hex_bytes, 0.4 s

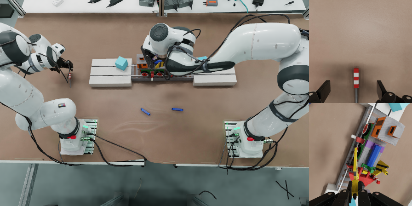R 42 859 585, 11 95 31, -39 -24 89, 12. L -636 1092 663, -1 100 5, 99 0 17, 83. Camera 1157, -2 93 36, 100 2 0

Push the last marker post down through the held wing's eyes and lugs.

9FB659B1896B50187BFF18038077F68008008000F7
